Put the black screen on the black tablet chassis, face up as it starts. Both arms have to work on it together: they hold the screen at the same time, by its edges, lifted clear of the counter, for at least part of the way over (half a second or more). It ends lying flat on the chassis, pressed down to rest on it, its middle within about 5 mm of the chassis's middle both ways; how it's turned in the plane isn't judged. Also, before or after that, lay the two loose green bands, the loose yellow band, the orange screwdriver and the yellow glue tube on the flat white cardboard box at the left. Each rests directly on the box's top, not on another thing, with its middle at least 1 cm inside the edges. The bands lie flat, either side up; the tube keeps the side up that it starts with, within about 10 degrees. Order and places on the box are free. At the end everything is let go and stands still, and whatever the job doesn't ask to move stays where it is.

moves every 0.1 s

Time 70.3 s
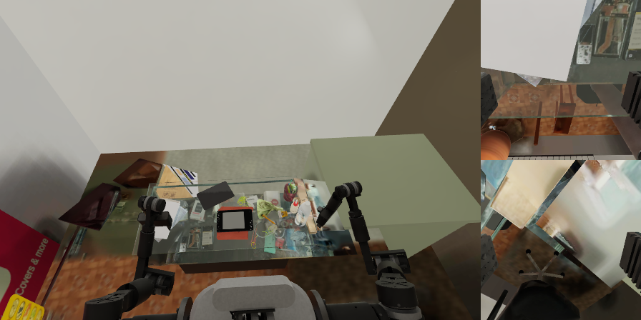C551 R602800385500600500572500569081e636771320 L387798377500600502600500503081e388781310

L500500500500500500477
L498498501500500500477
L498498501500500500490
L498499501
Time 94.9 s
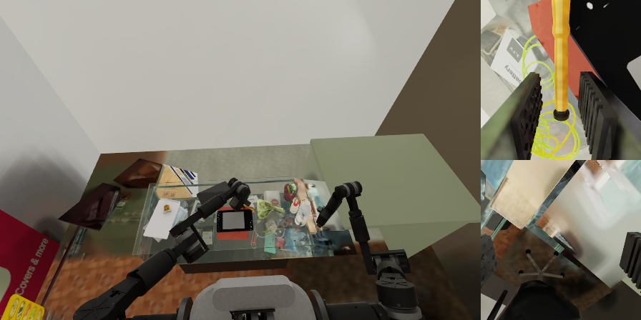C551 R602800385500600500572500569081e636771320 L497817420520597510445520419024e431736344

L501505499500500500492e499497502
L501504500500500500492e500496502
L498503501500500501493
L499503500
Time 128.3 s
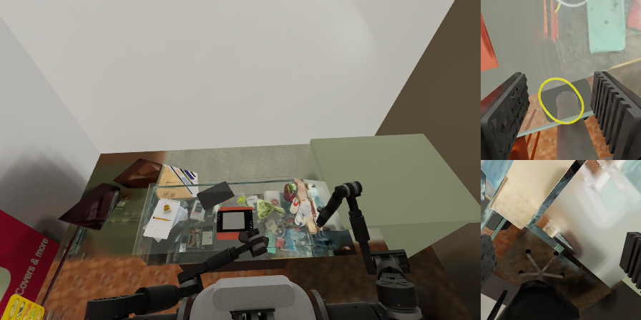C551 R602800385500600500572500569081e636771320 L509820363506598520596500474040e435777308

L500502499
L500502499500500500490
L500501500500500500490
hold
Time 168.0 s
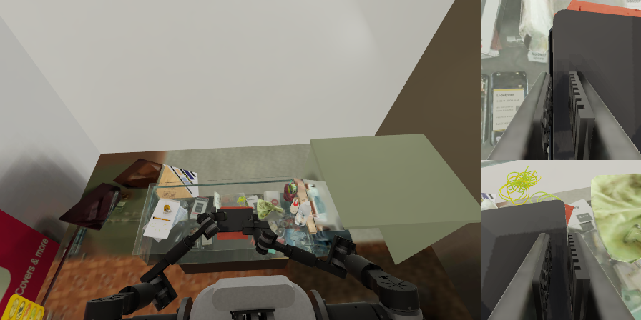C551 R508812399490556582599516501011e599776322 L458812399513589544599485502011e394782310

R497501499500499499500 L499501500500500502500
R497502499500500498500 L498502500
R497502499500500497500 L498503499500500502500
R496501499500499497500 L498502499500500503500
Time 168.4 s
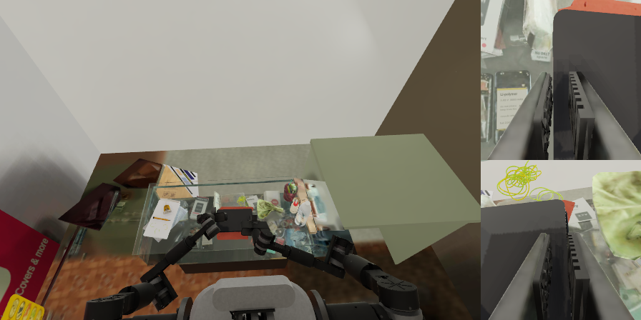C551 R507813399492557582599512501011e597776322 L457813399510589544599488502011e395782310

R497500500 L499501500
R498501500 L500502500
R499502499 L500503500e505503496
Le506503496
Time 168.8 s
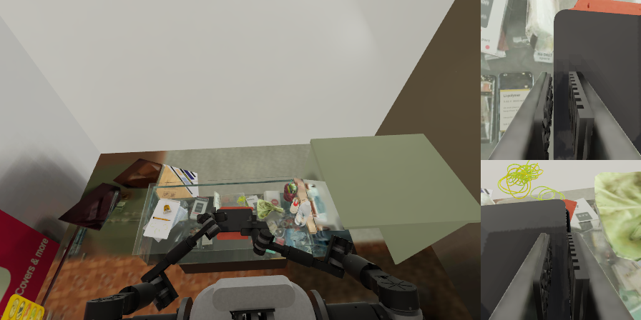C551 R506813399492557582599511502010e596776322 L457814399509589545599489502011e395782310

R499501500500500499500 L500502499
R499501500 L500502499500500501500
R499501500 L500502500
R499501500 L500502500
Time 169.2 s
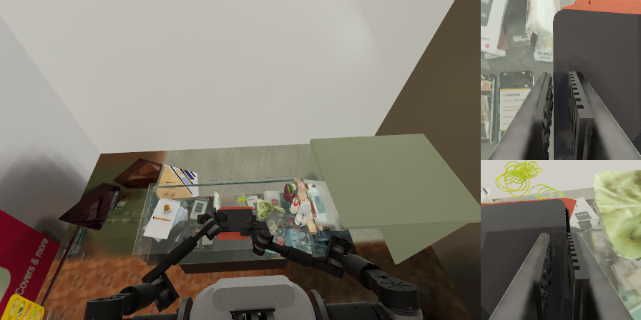C551 R506814399493557582599510501010e596776322 L457814399508589544599490502011e396783310

R499501499 L500502500
R499501499 L500502500
R499502500 L500503500
R499502500 L500503500
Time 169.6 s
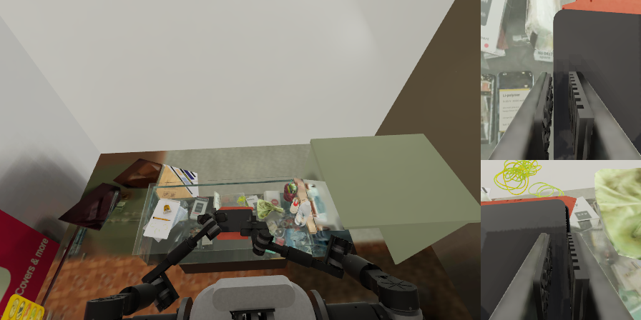C551 R506815399493557582599510502010e595776322 L457815399508589544599490502011e396783310

L500502500
R499500499500500496500 L500502500500500504500
R499500500500500493500 L499502500500500507500
R498500500500500493500 L500501500500500508500
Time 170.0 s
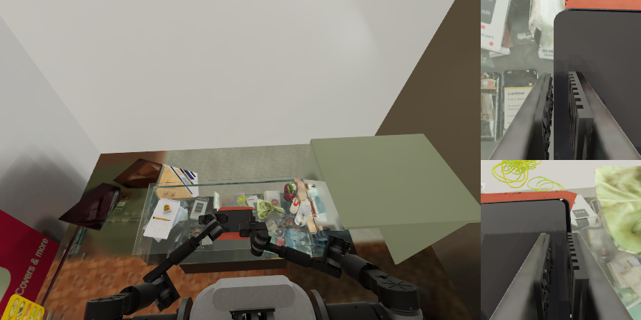C551 R506816398496557582600504502010e593776322 L457816399503590544600496502010e398782311

R498500500500500493500 L500500500500500508500
R498500499500500496500 L502500500500500504500
R498499499 Le506501498
Le504502497
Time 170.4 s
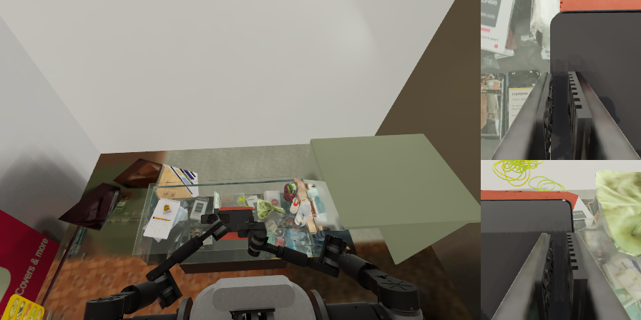C551 R505815398499557582600499502009e590775322 L458816399499590544600501501010e400781312

hold
hold
hold
R500497500 L499497500
R501494501 L499494500
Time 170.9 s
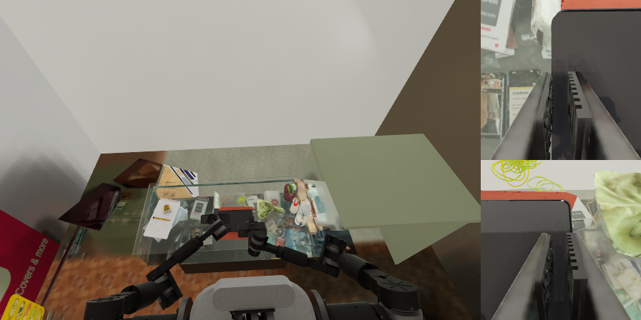C551 R505815398500557582600499501009e590775323 L458816398498590544600501502010e401781312

R501491501500500500514 L500491500500501500514
R501488500 L500488501
R503487500 L496487501
R506488500500499501500 L493487501501499499500
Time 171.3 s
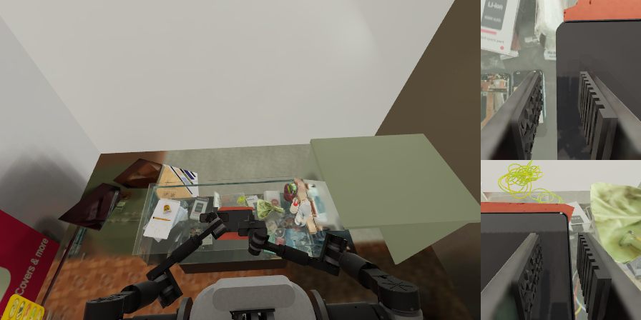C551 R506810398499557582600499502023e591774324 L457811398499590544600501501023e400781313

R507489501 L491488501500500498500
R508488501500500502508 L491488501500500498507
R507488500500500502508 L491488501500499499507
R508488501501500502500 L491488501500500499500
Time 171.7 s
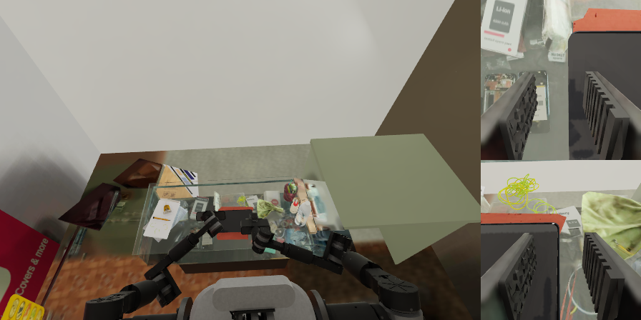C551 R509806398497557582600502502030e595773325 L454806398501590544600499501030e398780314

R505493501 L495492501
R505493500500500501510 L494493501500500499510
R507491500500500501510 L493490500500500498510
R508488501 L491488501
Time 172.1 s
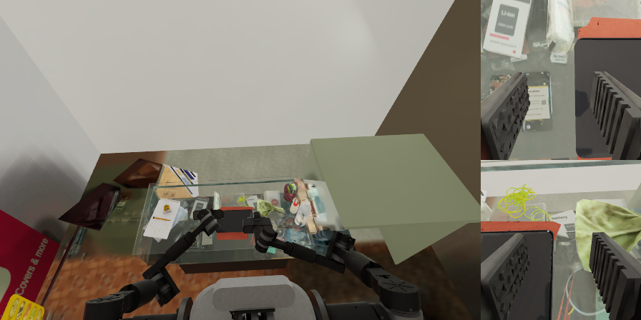C551 R511802399496557582600503502040e598773326 L451803398503590544600497501039e397780314

R505493500 L495493501
R501497500 L498497501
hold
hold
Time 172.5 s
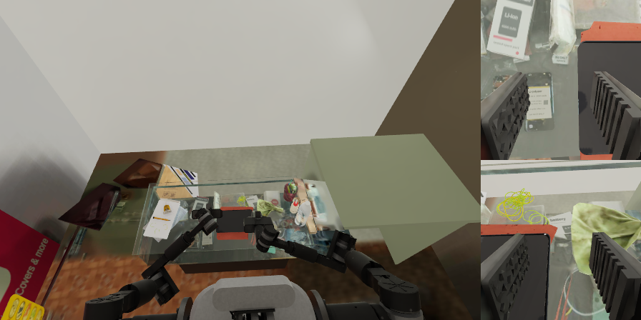C551 R512801399496557582600503502040e599773326 L450801398503590544600496501039e396780314

hold
hold
hold
hold
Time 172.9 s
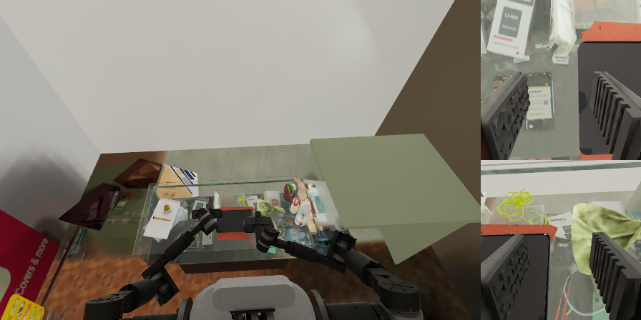C551 R512801399496557582600503502040e599773326 L450801398503590544600496501039e396780314

hold
hold
hold
hold
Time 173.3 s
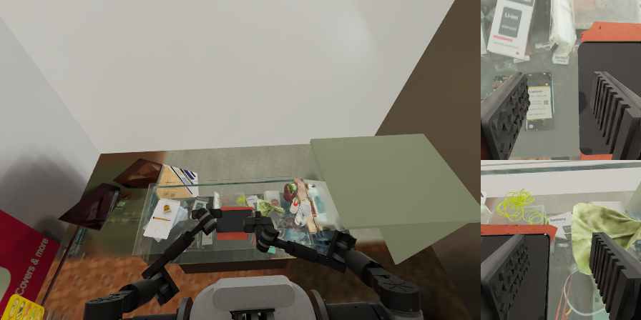C551 R512801399496557582600503502040e599773326 L450801398503590544600496501039e396780314

hold
hold
hold
hold
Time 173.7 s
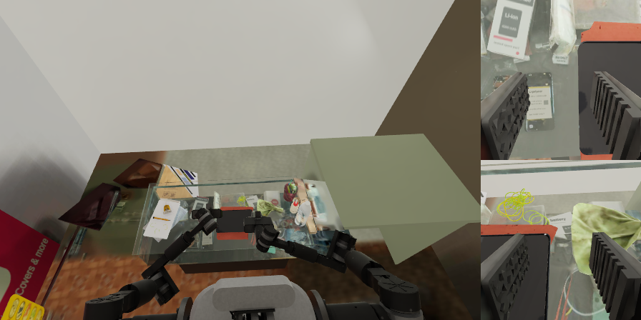C551 R512801399496557582600503502040e599773326 L450801398503590544600496501039e396780314

done
